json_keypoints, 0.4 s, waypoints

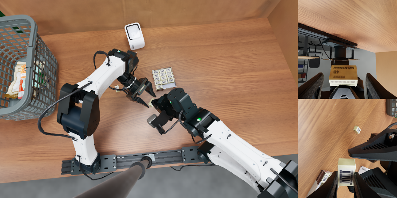R 224 -46 150, 49 58 -65, 42 50 76, 19. L 236 -27 151, -54 -62 -57, 76 -65 -1, 51. Camera 20 -10 824, 32 -2 -95, -9 -100 -1
{"right": {"points": [165.7, -115.6, 227.9, 216.0, -55.7, 134.9, 232.4, -36.2, 164.5]}, "left": {"points": [300.8, 47.9, 219.4, 263.4, -50.0, 150.9, 209.0, -3.9, 151.8]}}

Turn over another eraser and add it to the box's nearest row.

{"right": {"points": [168.8, -120.6, 249.5, 223.1, -61.1, 159.1, 237.5, -45.6, 183.8]}, "left": {"points": [301.9, 68.7, 241.2, 274.9, -32.5, 172.3, 217.8, 11.6, 167.9]}}
